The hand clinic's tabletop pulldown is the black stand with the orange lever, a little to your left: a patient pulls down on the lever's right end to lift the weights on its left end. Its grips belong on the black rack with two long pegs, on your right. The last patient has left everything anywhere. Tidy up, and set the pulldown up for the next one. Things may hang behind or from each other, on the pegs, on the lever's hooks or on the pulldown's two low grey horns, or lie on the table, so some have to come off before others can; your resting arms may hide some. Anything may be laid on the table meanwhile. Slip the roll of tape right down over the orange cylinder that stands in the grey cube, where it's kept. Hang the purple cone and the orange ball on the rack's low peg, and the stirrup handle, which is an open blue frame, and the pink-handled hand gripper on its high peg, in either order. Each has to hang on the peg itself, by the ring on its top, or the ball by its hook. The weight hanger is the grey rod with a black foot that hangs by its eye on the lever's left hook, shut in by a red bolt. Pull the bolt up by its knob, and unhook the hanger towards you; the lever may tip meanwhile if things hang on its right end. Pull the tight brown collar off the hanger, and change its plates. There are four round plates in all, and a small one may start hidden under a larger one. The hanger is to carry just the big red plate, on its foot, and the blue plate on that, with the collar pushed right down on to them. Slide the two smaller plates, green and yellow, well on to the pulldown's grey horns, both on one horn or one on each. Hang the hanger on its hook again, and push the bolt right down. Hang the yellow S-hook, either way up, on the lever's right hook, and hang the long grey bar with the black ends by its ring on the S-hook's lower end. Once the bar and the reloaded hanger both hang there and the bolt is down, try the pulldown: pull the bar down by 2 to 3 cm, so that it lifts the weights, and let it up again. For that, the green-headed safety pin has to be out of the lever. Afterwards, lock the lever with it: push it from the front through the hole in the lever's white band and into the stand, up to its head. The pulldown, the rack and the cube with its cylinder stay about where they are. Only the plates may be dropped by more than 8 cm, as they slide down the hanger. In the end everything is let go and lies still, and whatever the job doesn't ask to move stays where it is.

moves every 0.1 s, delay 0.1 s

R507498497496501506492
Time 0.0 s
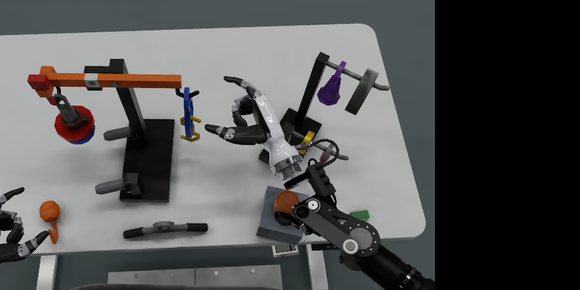C565 R499661347418448522531492595092e581663258 L414683305582481554446505584091e383647198

R514496494492502512492
R520496491490502515493
R522495491489502517500
R529494489486503524493
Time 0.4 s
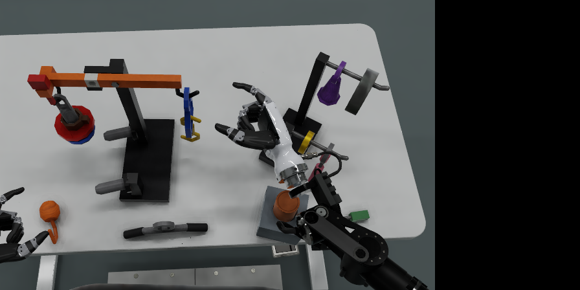C565 R506660344431435532533512594083e583665251 L414683305582481554446505584091e383647198

R535493486483503531495
R538495486482503535491
R538496487483503536494
R536498489484502538491
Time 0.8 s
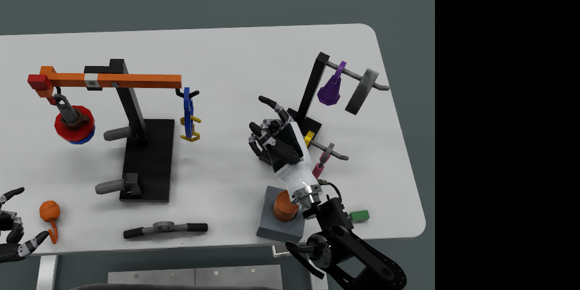C565 R520657338469420552521548585071e583668239 L414683305582481554446505584091e383647198

R535500491485502539494
R533502494486502539492
R531503496487501539495
R528505498489500539492
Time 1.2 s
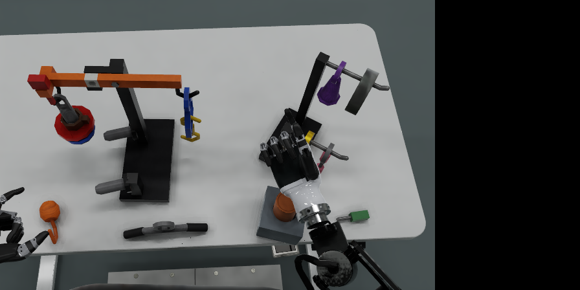C565 R533657336516429568487567573059e580671228 L414683305582481554446505584091e383647198

R527507500490500539495
R526510502489499539492
R525510504490498539494
R524511506490498539494
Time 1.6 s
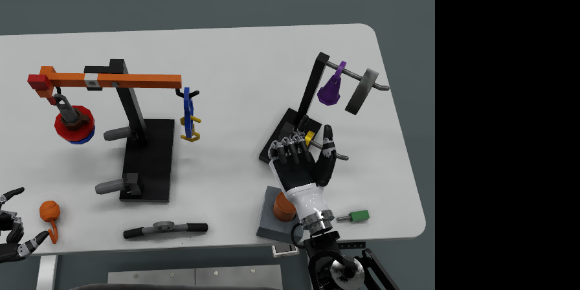C565 R543660336546454576453560564048e577672223 L414683305582481554446505584091e383647198

R523514508490498539500
R522517510489498539500
R521519512489498539500
R519518512490498536500
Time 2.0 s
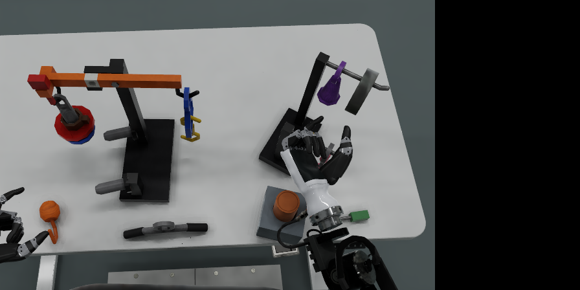C565 R552667339557498582422531555043e574674221 L414683305582481554446505584091e383647198

R518517513490499533500
R513512510492499523500
R509507507495500514500
R505504503498500506500
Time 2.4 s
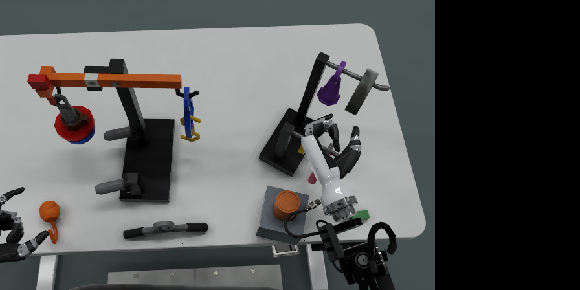C565 R558673344549530581414503551043e571675222 L414683305582481554446505584091e383647198

R502501501
hold
hold
hold
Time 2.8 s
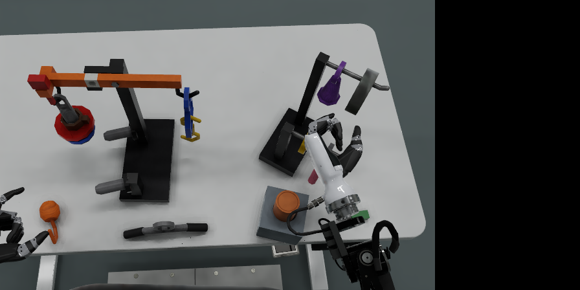C565 R559673344548533581414501551043e571676223 L414683305582481554446505584091e383647198

R505499508
R510497515502500499500
R511495516503500499500
R508497514
R504498508500500499461
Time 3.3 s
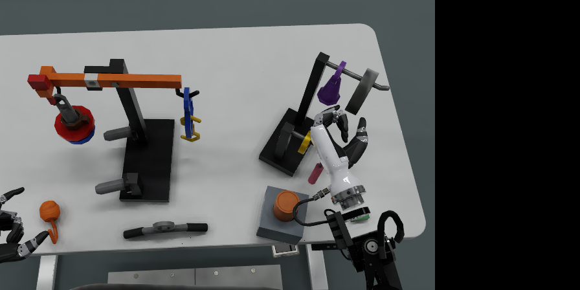C565 R562673349548531582414500551043e572676227 L414683305582481554446505584091e383647198

R502498503500500499461
R500499500500500500483
R500500500500500500483
R500500500500500500483
R506494496
R511489492
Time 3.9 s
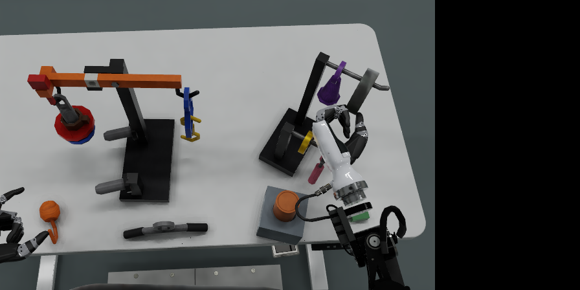C565 R563672350548531582414501551023e573675227 L414683305582481554446505584091e383647198

R517490489
R518494489
R514497492
R511498494
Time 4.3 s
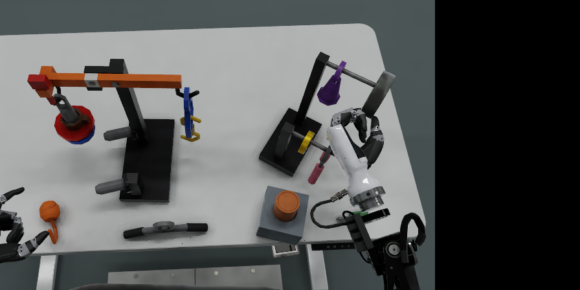C565 R570669346549531582414501551023e576673223 L414683305582481554446505584091e383647198

R510499494
R510499494
R508500495
R507500496
